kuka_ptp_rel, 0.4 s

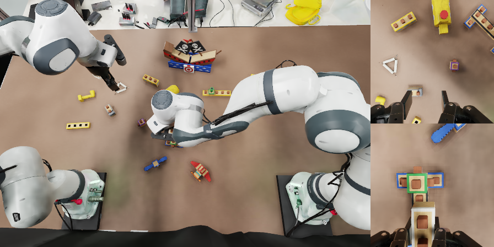R joints 40 43 32 -95 -30 130 -88, 271 100 82, 3 1 -100, 16 99 1, 32. L joints -62 -21 33 -137 14 119 19, 401 333 293, 0 0 -100, -83 -55 0, 49. Camera 10 0 946, 31 4 -95, 1 -100 -4

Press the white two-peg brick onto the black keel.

R: PTP_REL {A1 -0.05, A2 0.07, A3 0.18, A4 0.00, A5 -0.26, A6 -0.14, A7 0.44}
R: GRIP(0.2)
